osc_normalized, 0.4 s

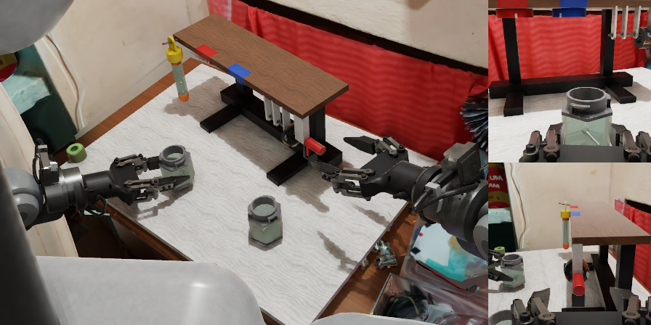R 462 -200 168, 67 70 -26, 72 -69 0, 72. L 521 76 69, 51 -83 -24, -85 -53 1, 52. Camera -123 -199 736, 69 16 -70, 12 -99 -12

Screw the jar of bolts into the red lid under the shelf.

[0.000, 0.000, 0.000, 0.000, 0.000, 0.000, -0.63, 0.076, -0.012, 0.018, 0.012, -0.005, 0.012, 0.00]
